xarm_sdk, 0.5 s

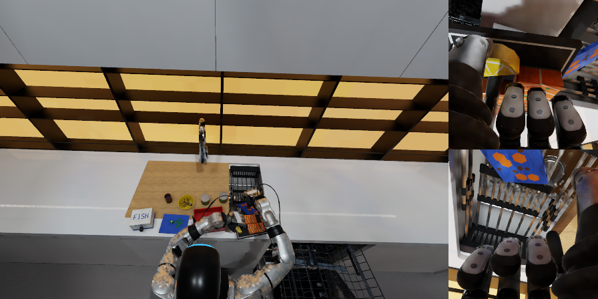R 391 -183 117, -4 16 -99, -99 -17 1, 51, tips -10 -64 143, -9 -129 145, 3 -82 91, 19 -84 92, 32 -91 84. L 271 -131 70, -25 -11 -96, 47 -88 -2, 19, tips -2 86 137, -1 120 139, 6 89 85, 19 95 84, 32 100 78. Camera -66 -42 963, 71 -1 -71, 1 -100 3
right.set_servo_cartesian([391.4, -182.9, 116.5, 179.3, 9.8, -80.2])
right.set_gripper_position(538)
right.move_thumb(-9.7, -63.7, 143.3)
right.move_index(-9.0, -129.1, 145.1)
right.move_middle(3.4, -82.5, 91.3)
right.move_ring(18.7, -84.1, 91.8)
right.move_little(31.9, -91.1, 84.5)
left.set_servo_cartesian([270.8, -130.9, 70.1, -178.8, 15.6, 28.1])
left.set_gripper_position(199)
left.move_thumb(-1.6, 85.7, 136.7)
left.move_index(-1.2, 119.9, 138.7)
left.move_middle(5.9, 88.8, 85.3)
left.move_ring(18.9, 95.1, 84.5)
left.move_little(32.4, 100.2, 78.4)

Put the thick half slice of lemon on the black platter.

right.set_servo_cartesian([391.6, -182.8, 116.7, 179.3, 9.8, -80.3])
right.set_gripper_position(574)
right.move_thumb(-9.5, -64.4, 143.3)
right.move_index(-8.8, -128.4, 145.0)
right.move_little(31.9, -91.1, 84.6)
left.set_servo_cartesian([270.0, -134.5, 72.3, -179.3, 15.1, 27.6])
left.set_gripper_position(20)
left.move_thumb(-1.6, 85.7, 136.8)
left.move_ring(18.9, 95.1, 84.4)
